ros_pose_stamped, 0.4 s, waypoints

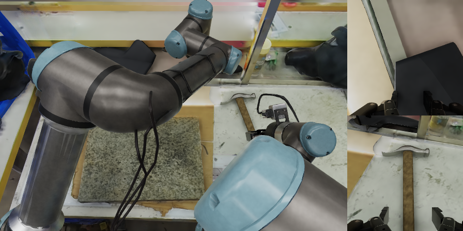R 419 -290 76, 51 8 -86, 19 -98 2, 71. L 700 -79 42, 1 0 -100, 93 -36 1, 44. Camera 10 8 859, 52 -1 -85, -1 -100 0
right_pose: {position: {x: 0.4194, y: -0.2904, z: 0.0760}, orientation: {x: -0.960, y: -0.093, z: -0.265, w: 0.014}}
right_gripper: {position: 0.0708}
left_pose: {position: {x: 0.6995, y: -0.0791, z: 0.0421}, orientation: {x: 0.826, y: 0.564, z: 0.002, w: 0.002}}
left_gripper: {position: 0.0438}

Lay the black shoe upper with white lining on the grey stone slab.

right_gripper: {position: 0.0699}
left_pose: {position: {x: 0.6984, y: -0.0778, z: 0.0398}, orientation: {x: 0.826, y: 0.564, z: -0.001, w: 0.000}}
left_gripper: {position: 0.0004}
